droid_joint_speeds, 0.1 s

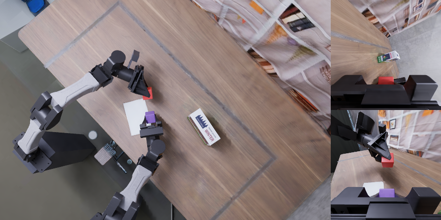R joints 15 123 67 37 -38 -11, 492 -12 67, 56 79 -26, 82 -58 -1, 38. L joints -2 138 106 4 59 -41, 552 65 130, 41 -88 -24, -29 -37 88, 38. Camera 463 -128 1437, 7 7 -99, 72 -70 0

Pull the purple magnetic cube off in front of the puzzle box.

[0.00, 0.00, 0.00, 0.00, 0.00, 0.00, 1.00, -0.01, 0.00, -0.01, 0.00, -0.01, -0.01, 1.00]
